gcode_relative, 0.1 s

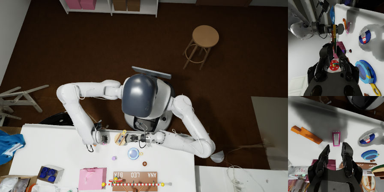R 339 -248 58, -1 3 -100, -41 91 4, 39. L 286 -68 127, 28 -95 -13, -4 13 -99, 6. Camera 328 77 1340, -31 -8 -95, -25 97 0

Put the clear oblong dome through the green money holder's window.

T1 G91 G1 X-0.3 Y0.7 Z-9.9 A-0.4 B0.2 C-0.1 S39.2
T2 G91 G1 X0.0 Y0.0 Z0.0 A0.0 B0.0 C0.0 S0.0
